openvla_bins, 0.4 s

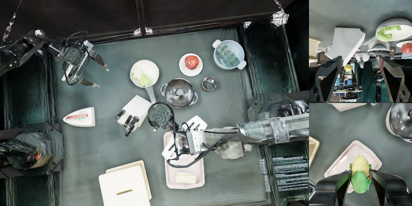R 88 123 657, -1 15 99, 69 -71 12, 32. L -188 -92 703, 73 47 50, 46 -88 15, 62. Camera 820, -1 -14 -99

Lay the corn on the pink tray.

137 152 152 128 127 125 120 128 128 128 128 128 128 253
